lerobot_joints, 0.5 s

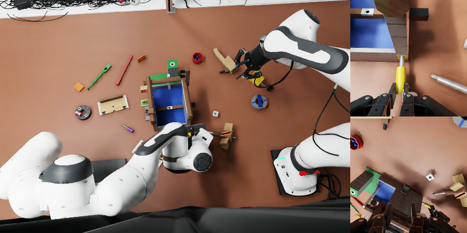R joints 16 -24 9 -150 44 129 53, 351 -258 272, -4 50 -87, -83 -49 -25, 35. L joints -133 44 48 -117 -3 146 -96, 151 -53 38, 51 4 -86, 9 -100 1, 16. Camera -165 28 1171, 35 -1 -94, -6 -100 -1
{"right_j1.pos": 16.1, "right_j2.pos": -24.5, "right_j3.pos": 9.3, "right_j4.pos": -150.2, "right_j5.pos": 43.6, "right_j6.pos": 129.4, "right_j7.pos": 53.3, "right_grip.pos": 39, "left_j1.pos": -133.0, "left_j2.pos": 44.4, "left_j3.pos": 47.6, "left_j4.pos": -117.3, "left_j5.pos": -2.7, "left_j6.pos": 146.0, "left_j7.pos": -96.2, "left_grip.pos": 18}

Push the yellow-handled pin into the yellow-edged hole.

{"right_j1.pos": 16.1, "right_j2.pos": -24.5, "right_j3.pos": 9.3, "right_j4.pos": -150.2, "right_j5.pos": 43.6, "right_j6.pos": 129.4, "right_j7.pos": 53.3, "right_grip.pos": 39, "left_j1.pos": -131.7, "left_j2.pos": 44.9, "left_j3.pos": 47.6, "left_j4.pos": -117.0, "left_j5.pos": -2.9, "left_j6.pos": 146.1, "left_j7.pos": -95.0, "left_grip.pos": 0}
